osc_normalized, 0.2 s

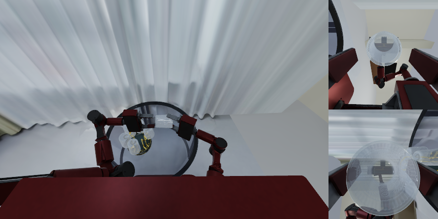R 484 -30 335, 50 86 -1, 0 -1 -100, 78. L 479 71 335, 0 -100 0, 0 0 100, 90. Base. Head 0 48. Camera 94 -2 858, 67 0 -74, -1 -100 -1

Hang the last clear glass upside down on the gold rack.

[0.000, 0.000, 0.000, 0.000, 0.000, 0.000, -0.31, 0.006, -0.115, 0.001, 0.000, 0.000, 0.000, -0.95, 0.000, 0.000, 0.000, 0.000, 0.000]
